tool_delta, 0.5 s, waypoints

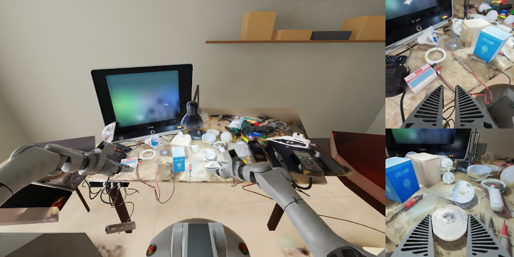R 113 621 647, -43 56 71, 86 0 52, 80. L -321 565 576, 34 72 60, 87 -1 -49, 27. Base. Camera 642, 0 50 86, 100 0 0

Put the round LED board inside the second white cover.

R540501467499500501493 L500500501500500501501 B500500500
